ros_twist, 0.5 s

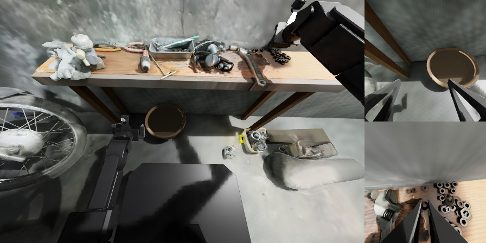R 755 -389 46, 68 -7 -73, -11 -99 0, 14. L 477 280 -233, 86 11 -51, 2 -98 -17, 99. Base. Camera 218 21 267, 50 -2 -87, 0 -100 3

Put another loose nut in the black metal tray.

right_twist: {linear: {x: -0.002, y: 0.004, z: 0.007}, angular: {x: 0.00, y: 0.00, z: 0.00}}
right_gripper: {position: 0.000}
left_twist: {linear: {x: 0.000, y: 0.000, z: 0.000}, angular: {x: 0.00, y: 0.00, z: 0.00}}
left_gripper: {position: 0.099}
cmd_vel: {linear: {x: 0.000, y: 0.000}, angular: {z: 0.000}}
